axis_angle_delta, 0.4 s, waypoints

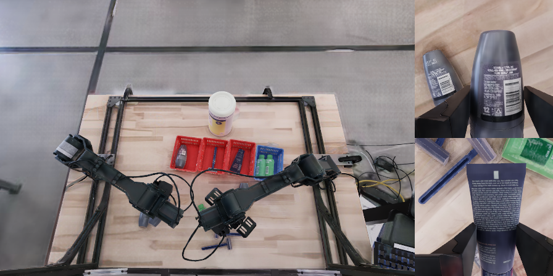R -177 -63 94, 1 0 -100, 69 73 1, 31. L -164 190 90, 1 1 -100, -43 -90 -1, 44. Camera -302 3 1050, 41 1 -91, 0 -100 -1

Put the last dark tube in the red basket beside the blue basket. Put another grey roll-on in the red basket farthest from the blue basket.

right position: 15.7 -1.7 1.0; rotation: 0.00 0.01 1.00 21.0; gripper: 1.9
left position: -0.1 -0.1 0.1; rotation: -0.83 0.48 -0.29 0.2; gripper: 2.9
